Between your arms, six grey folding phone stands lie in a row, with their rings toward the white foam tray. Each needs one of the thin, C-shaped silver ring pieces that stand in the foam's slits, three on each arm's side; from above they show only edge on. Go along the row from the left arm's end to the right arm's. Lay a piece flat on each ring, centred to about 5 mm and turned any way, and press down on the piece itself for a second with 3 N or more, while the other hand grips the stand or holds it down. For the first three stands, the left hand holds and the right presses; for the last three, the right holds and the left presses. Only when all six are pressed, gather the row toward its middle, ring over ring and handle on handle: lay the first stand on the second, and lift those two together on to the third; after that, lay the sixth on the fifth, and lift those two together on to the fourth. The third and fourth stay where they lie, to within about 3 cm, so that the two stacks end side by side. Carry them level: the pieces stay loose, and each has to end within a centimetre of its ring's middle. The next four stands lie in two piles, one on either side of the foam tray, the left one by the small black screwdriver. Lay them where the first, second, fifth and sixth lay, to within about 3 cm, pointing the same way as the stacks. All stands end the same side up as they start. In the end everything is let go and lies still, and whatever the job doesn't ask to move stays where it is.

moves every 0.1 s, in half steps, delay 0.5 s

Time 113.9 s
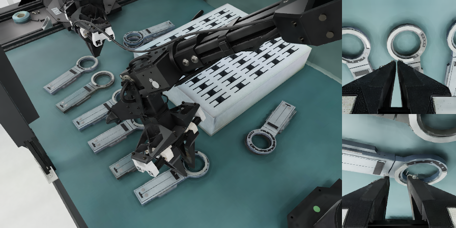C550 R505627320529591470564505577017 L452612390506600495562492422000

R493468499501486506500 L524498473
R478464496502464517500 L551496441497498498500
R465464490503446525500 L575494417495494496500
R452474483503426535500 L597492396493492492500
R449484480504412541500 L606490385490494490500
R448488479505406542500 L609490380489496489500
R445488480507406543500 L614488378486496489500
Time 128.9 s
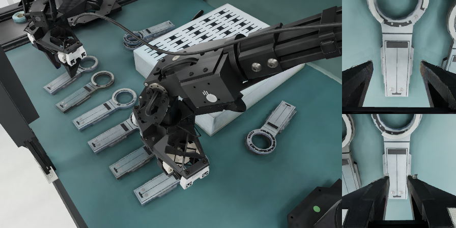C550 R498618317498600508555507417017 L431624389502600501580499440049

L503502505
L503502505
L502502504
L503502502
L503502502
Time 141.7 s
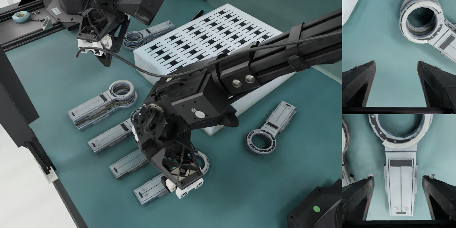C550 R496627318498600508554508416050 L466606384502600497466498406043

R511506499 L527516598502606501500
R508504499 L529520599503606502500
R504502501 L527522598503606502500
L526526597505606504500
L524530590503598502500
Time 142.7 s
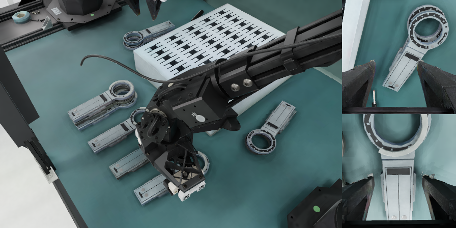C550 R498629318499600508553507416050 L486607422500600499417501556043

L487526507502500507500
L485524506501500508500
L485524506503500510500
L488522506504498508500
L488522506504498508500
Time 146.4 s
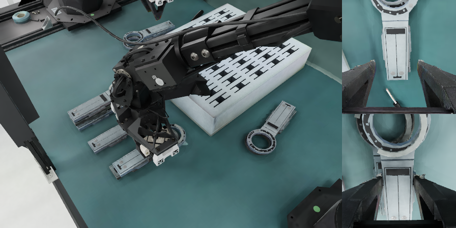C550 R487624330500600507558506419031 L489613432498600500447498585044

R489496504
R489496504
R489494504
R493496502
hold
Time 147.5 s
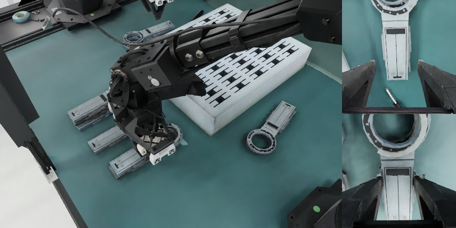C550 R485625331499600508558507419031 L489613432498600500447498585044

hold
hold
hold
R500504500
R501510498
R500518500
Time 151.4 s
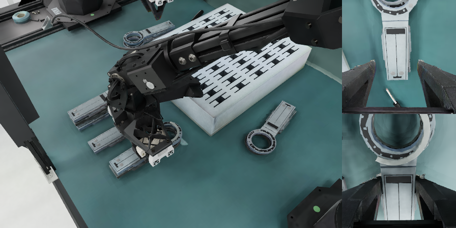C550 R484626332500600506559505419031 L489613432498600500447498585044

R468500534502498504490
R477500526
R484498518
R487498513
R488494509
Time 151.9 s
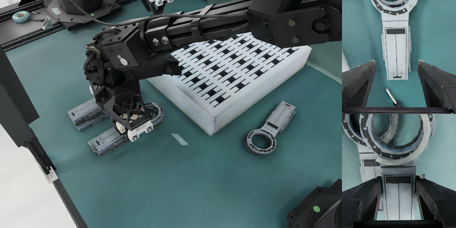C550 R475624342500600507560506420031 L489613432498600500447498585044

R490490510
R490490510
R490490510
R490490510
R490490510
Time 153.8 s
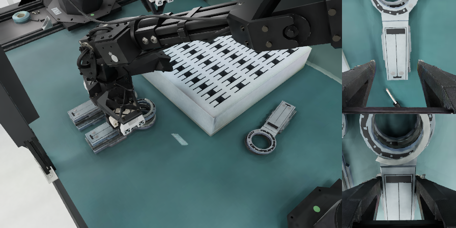C550 R471625346498600508560507420038 L489613432498600500447498585044

R501490498
R503480500
R500456500
R496432502
R502426504502492501500
R509432502502484501500
R533448503502458501500
R553462506500436503500
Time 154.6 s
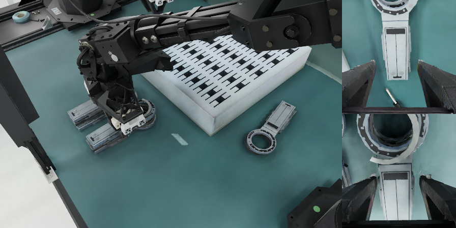C550 R472624346499600507560506420044 L489613432498600500447498585044

R583476507502412501500
R602486506500398500500
R608490506500390500500
R607494503500388500500
R608496501500390500500
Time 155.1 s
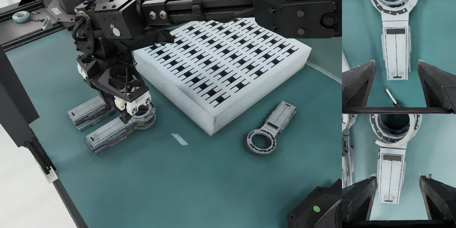C550 R475611346498600507575506434044 L489613432498600500447498585044

R607500500498390499500
R607504500498390499500
R607506500498390499500
R607508500500390500500
R607510500498390499500
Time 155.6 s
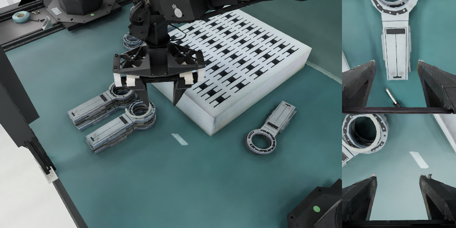C550 R495607348493600503599506515044 L489613432498600500447498585044

R607514500498390499500
R605516499498390499500
R606520497497390498500
R605522496497390498500
R598528495496400499500
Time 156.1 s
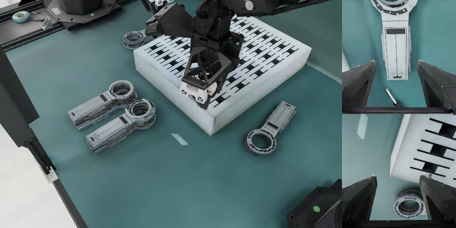C550 R518606347494600497546505589044 L489613432498600500447498585044

R591532495496408499500
R567534492493432499500
R545536492493454499500
R520530490494478501500
R506526489494494501500
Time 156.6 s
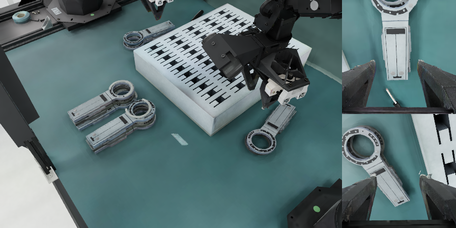C550 R542608347501600496456504590044 L489613432498600500447498585044

R501522488493500499500
R501520488493502499500
R500518490493502499500
R501518488493502499500
R500518487492500501500
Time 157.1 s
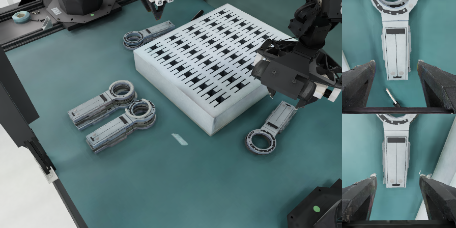C550 R554611348504600498422505562044 L489613432498600500447498585044

R500518487492500501500
R500516490493502499500
R501510496
R500504497
hold
hold
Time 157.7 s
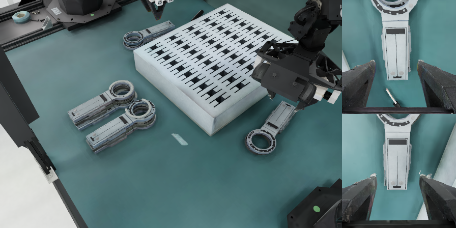C550 R555612347504600497422505562044 L489613432498600500447498585044

hold
R497510500 L498508499
R497520498 L496520499
R495532496500502500500 L492536497502498501500
R492542494500504500500 L489550494502496501500
R491542495 L491550495
R492538497 L489546494
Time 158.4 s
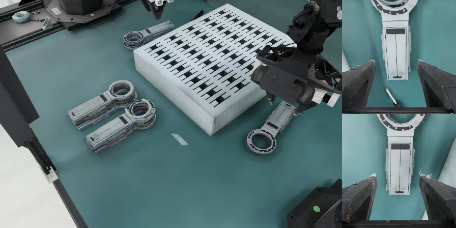C550 R555614346504600494422507562044 L489613432498600500447499585044

R494532498 L490536497
R496524499 L491530498
R495516496 L492524501
R497510498 L493516499
R496504499 L493512499
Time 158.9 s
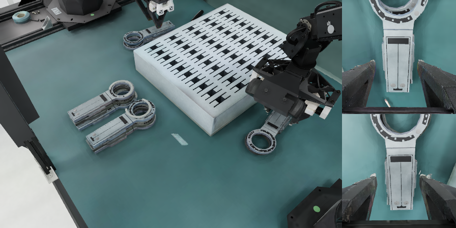C550 R554622346504600494424507565044 L489620432499600500444500583044

R496502499 L493508499
R496502499 L492506501
R496500499 L490506500
R497500498 L490506500
L493504499
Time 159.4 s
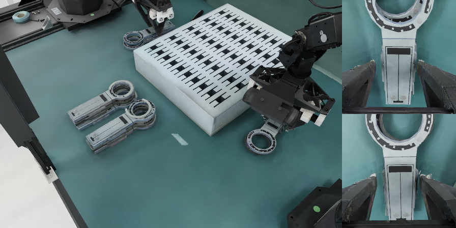C550 R554626346503600494424506565044 L489625432499600500444500583044

L497504500
hold
hold
hold
hold
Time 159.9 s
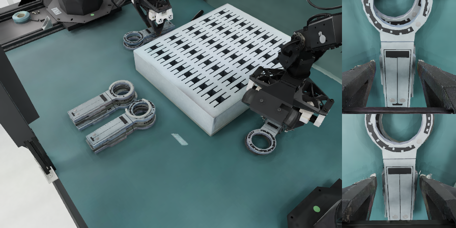C550 R554626346504600494424507564044 L488625432498600500445499583044

hold
R500500500500502500460 L500500500500500500460
R500500500500502500460 L500500500500498500460
R500500500500500500470 L500500500500498500469
R500500500500500500470 L500500500499500502469
R500500500500500500470 L500500500500500500469
R500498500 L500498500
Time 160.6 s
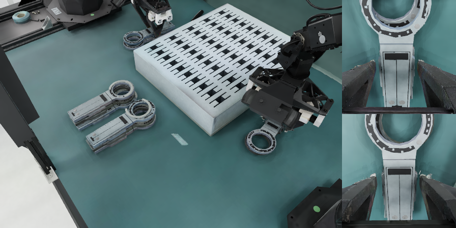C550 R553626346504600494423507564038 L488626432498600500445499584038

R500496500 L500496500
R499482502 L499484502
R500472500 L501470498
R496452505502504501490 L501450493498492499490
R492436507502508501490 L502434484497484498490
R477430507504526501490 L493430467498460496490
R463434504504544501490 L483434454498440496490
R444448500504566501490 L472444435497418495490
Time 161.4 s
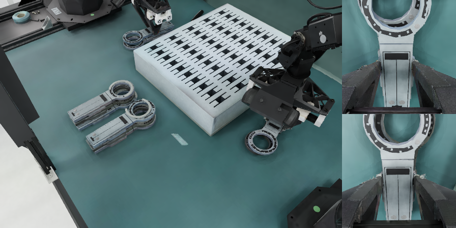C550 R554625345504600493424507564032 L487625432497600501445497583032

R432456495504582501490 L464454426498402493490
R424464494504590501490 L461462421497396495490
R422468492504592501490 L459466419497396495490
R421472494504592501490 L461470421497394495490
R421476494503594502490 L460474418497394495490
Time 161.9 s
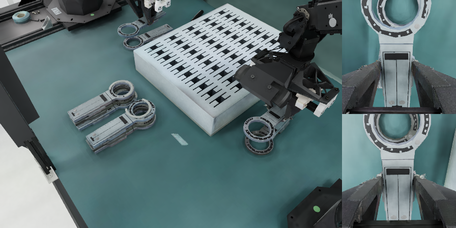C550 R550614343503600492440508580032 L483615429495600501421495561032

R418482494503594502490 L460482418497396495490
R418486494503594502490 L457488418497396495490
R417490493503592502490 L457492418497394495490
R418494491503594502490 L459494417497394495490
R415494492503594502490 L460498415495394496490
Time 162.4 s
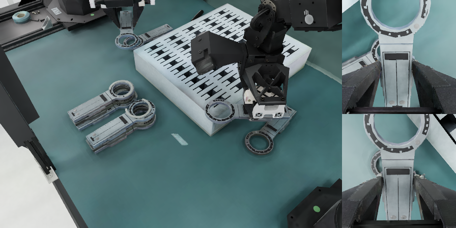C550 R534609340498600493511507599031 L471610416497600500402497478032

R416496490503594502490 L459502417495396496490
R415496492503594502490 L457508415495394496490
R415500492503594502490 L455512414495394496490
R417506493503594502490 L456520420495404496490
R415508492505594504490 L460524425495410496490
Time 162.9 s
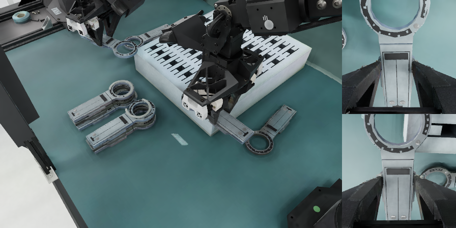C550 R518608338495600498579505561031 L457610401500600500456500410032

R415512492505594504490 L473530441495434496490
R414514493505594504490 L483536454495456496490
R421524494505582504490 L496534469495480496490
R430532496505572504490 L502532478494494498490
R450540499503548505490 L505524484
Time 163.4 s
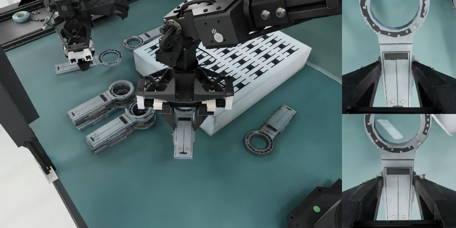C550 R502610334496600503599504486031 L444616385501600502540502408032

R463546504503528505490 L504520488
R477542507502512504490 L504514495
R487538507 L502508497
R491528505 L504504498
R495522503
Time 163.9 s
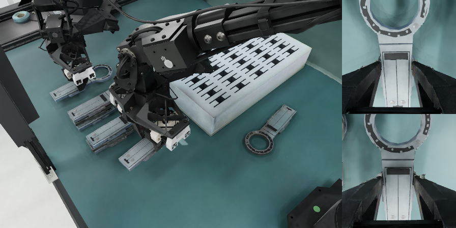C550 R489618330500600506568505427031 L441625378502600502563500422032

R498514503
R498506503
hold
hold
hold
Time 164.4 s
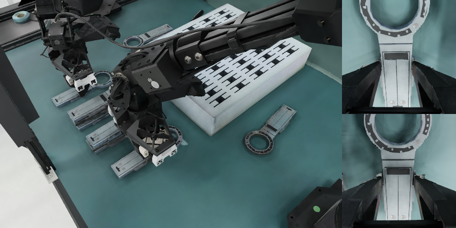C550 R485627331499600507562506422031 L441628377502600500563499422032

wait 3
R499498502502500501514 L503500500501500498514
R499498502502500501514 L503498500501500498513
R500498500500500500512 L503498500498500499511
hold
L501496498
L501494498
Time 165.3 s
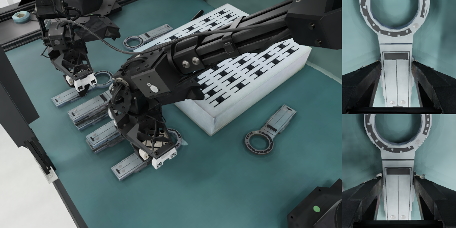C550 R485629331498600507562506422032 L441629377502600500563499422032

L500496500
R500488500 L501484498
R500478500 L501474498
R499458502 L501456498
R495442503503498502500 L502442497498502499500
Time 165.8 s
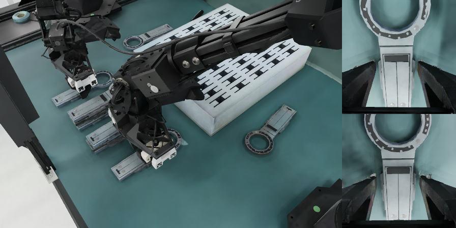C550 R485629331498600507562507422044 L441629377502600501563499422043

R508438509503480502500 L510438503497520500500
R517438514502462504500 L518438509497536500500
R541444519502432504500 L533444529497564500500
R563452527500414503500 L545448543496582499500
R582460529500402500500 L554456558497596500500
R588464531500398500500 L555460566499600502500
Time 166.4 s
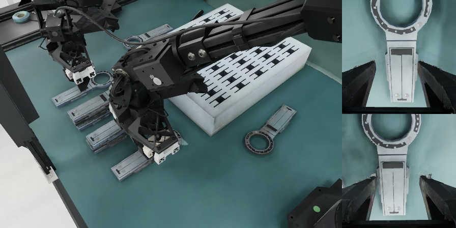C550 R487623330500600507563505423044 L441623379502600502561500421043

R589470529500394503500 L555466569499602502500
R589476526499394502500 L554474570499604502500
R591484526500394500500 L552482569500604500500
R590490525500394500500 L554486568498604499500
R587494525500394500500 L552492566498604499500
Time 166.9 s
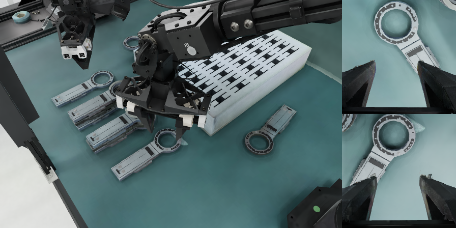C550 R497612334495600505597506477044 L449612389502600499502499400043

R587496525500394500500 L555494569500604500500
R589502526500394500500 L555500569500602500500
R588506524500394500500 L552504569499602502500
R587514525499394502500 L552512569499604502500
R587520525497394500500 L554518568499604502500
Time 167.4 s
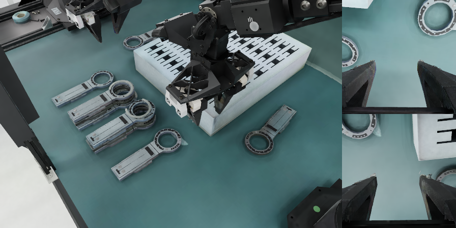C550 R515608339493600499578506563044 L463607404500600498424499435043

R587526525497396500500 L552526566499602502500
R584532523499398502500 L551530565499600502500
R572536518499416502500 L542534556499582502500
R560538514497432500500 L534540547499566502500
R537536508497460500500 L521536529500538503500
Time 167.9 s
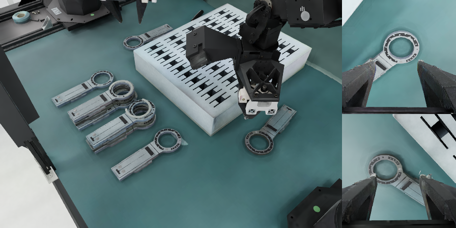C550 R535608343498600495497505600044 L476608419498600499402498518043

R520534500496480499500 L510530516500518503500
R508522499497494500500 L502520504500506503500
R505516497 L500514503
R502512497 L499510502
R504512498 L498510503
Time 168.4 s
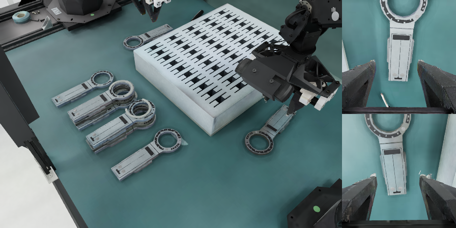C550 R552613346503600495432505573044 L486613429499600500437499578043

R502510497 L498510503
R504510498 L499510502
R501508498 L499506502
R500506497
hold
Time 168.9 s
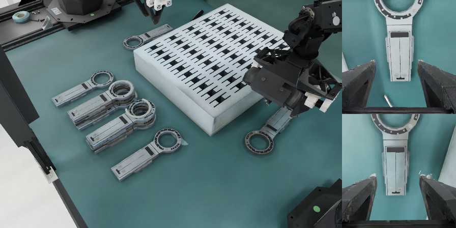C550 R553616347503600496428505569044 L487615430499600500441499581043

hold
hold
R500508500 L502510501
R502516501 L500520500
R503532500 L500534500500498500500
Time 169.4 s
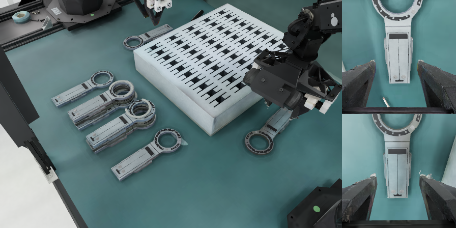C550 R553617346503600494428506569044 L487616431497600500441498581043

R503542500500502500500 L499544502500496500500
R502544501 L498544499
R500540500 L497540500
R502532501 L500530500
R501526498 L497524500
R501518498 L500514500
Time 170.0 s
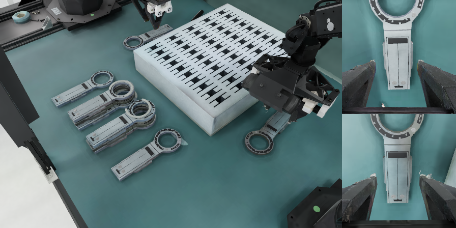C550 R554621346503600494428506569044 L487621431497600500441498581043

R501514498 L500510500
R501508498 L500506500
hold
hold
hold
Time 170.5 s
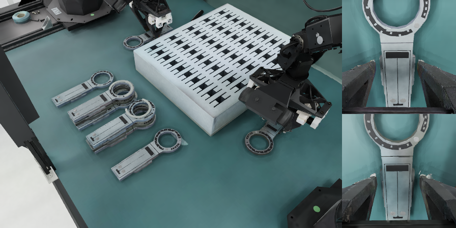C550 R554628347503600494428506569044 L487628431497600500440498580043

hold
hold
hold
hold
R499500502500500500460 L500498500498498499460
R500500500500500500460 L498498499498500499460
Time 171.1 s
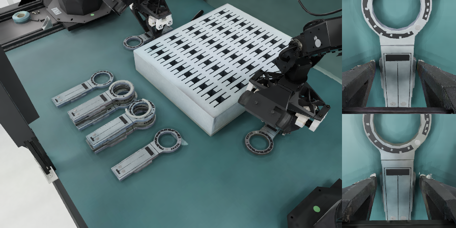C550 R554630346503600494428506569044 L487629431497600500440498580043

R502498501500500500470 L500498500500500500469
R500500500500500500470 L500498500500500500469
R500500500500500500470 L501498498500500500469
R500498503 L501496498
R502496501 L501494498
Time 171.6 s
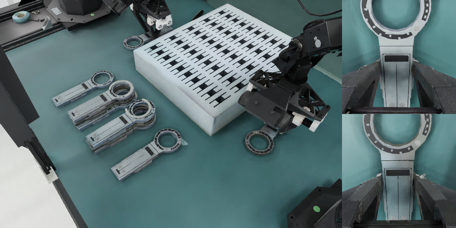C550 R554630346503600494428506570031 L487629431497600500440498580032

R500482500 L501482498
R499470502 L504470498
R498446503502504501490 L505446494498496496490
R491426508504508501490 L506428489498492496490
R478422503504530501490 L493424479498472496490
R465424496504550501490 L481428470498454496490
R442438483504572501490 L462440455498430496490
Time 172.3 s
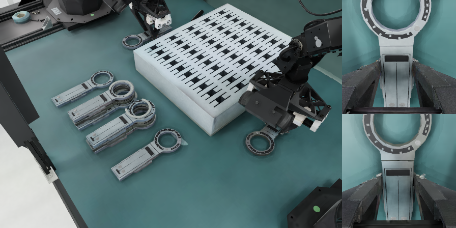C550 R554629345503600493428507569031 L486628432496600501439497580032

R430450476504590501490 L451452446500414497490
R421460471504600501490 L444464441500404497490
R419464470504604501490 L443468440498402496490
R419470470506604502490 L441474439498400496490
R419476470506604502490 L441478439498400496490
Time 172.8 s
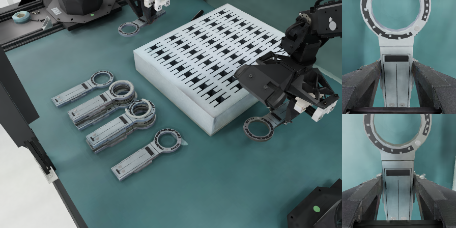C550 R551616343502600491450508586031 L482615431496600500421497561032

R417482470506602502490 L441484439498400496490
R417484470506604502490 L440488437498400496490
R415490469505604504490 L441492436497400495490
R416494467503604502490 L438494436498400496490
R416498467503604502490 L438500436498400496490
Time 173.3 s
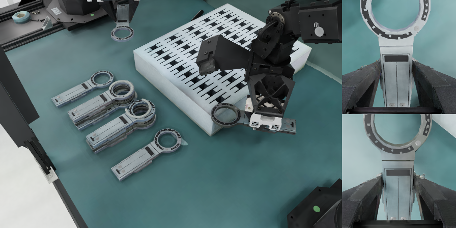C550 R536611336497600493534507594031 L468610422497600500402497481032

R416502467505604504490 L438506436497400498490
R413508468505602504490 L438514436497402498490
R415514466505602504490 L437518438497400498490
R418520466505600504490 L439524439498404496490
R419524467505596504490 L439528439497408498490
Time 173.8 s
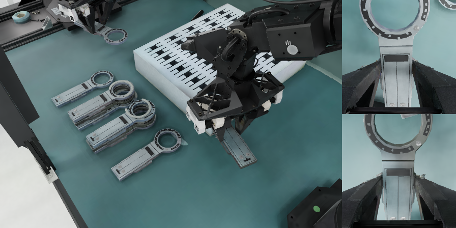C550 R521610329495600500595505531031 L451609412500600500452500412032

R431530474503574502490 L451536449498430499490
R444536481505554504490 L462544458498448499490
R462540490503530502490 L477546471498472499490
R474540497503512505490 L486548479498490499490
R482534501 L494542488
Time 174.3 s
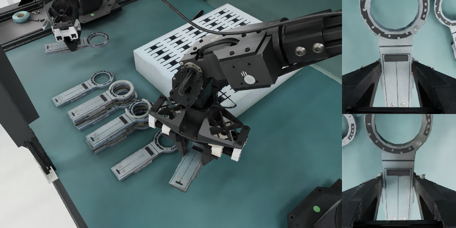C550 R507615320498600506584505446031 L435614401501600501536500407032

R490530500 L495536496
R495524496 L494528501
R498518496 L494522501
R497508498 L497516500
R495502496 L495510503
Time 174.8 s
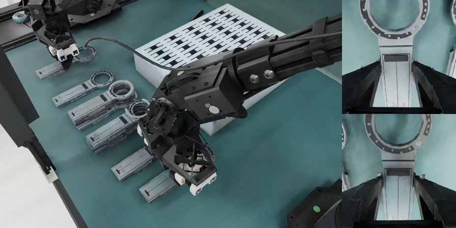C550 R500625317499600507561506421031 L429623394501600500564499423032

R497500498 L496506502
R498500496 L495506503
R498500496 L496506502
R498500496 L496506502
L496504502
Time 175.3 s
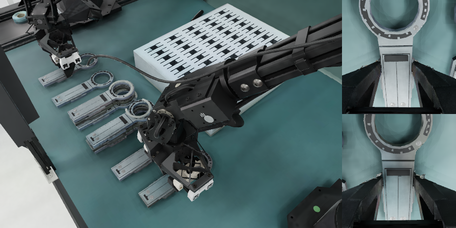C550 R500629317498600508560507421031 L429628393501600500564499424032

R495498496
hold
hold
hold
hold
R499498502500498500520 L501500498498500499519
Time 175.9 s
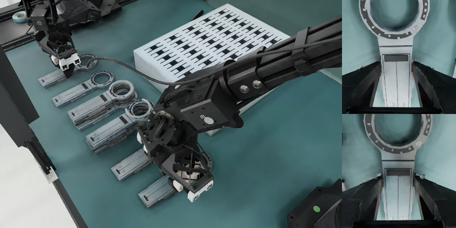C550 R499629317498600508561507421031 L428629394502600501564499423032

R499498502500500500520 L501500498498500499519
R499498502500500500517 L500498500500500500516
hold
hold
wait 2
R499490502 L500488500
